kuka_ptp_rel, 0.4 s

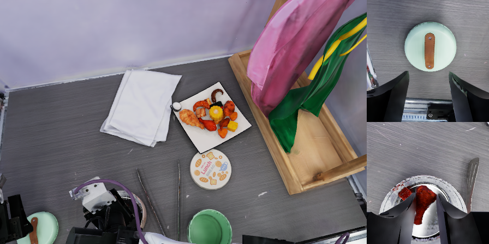R joints 71 129 102 -28 40 38, 262 171 79, 75 22 -62, 32 -95 5, 30. L joints 25 83 61 -52 7 22, 250 418 102, 29 1 -96, 5 -100 0, 57. Camera 147 2 769, 42 -10 -90, -22 -98 0

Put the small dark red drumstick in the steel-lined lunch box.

R: PTP_REL {A1 -0.06, A2 1.87, A3 -2.85, A4 5.11, A5 0.04, A6 -0.26}
R: GRIP(0.0)
L: GRIP(57.6)
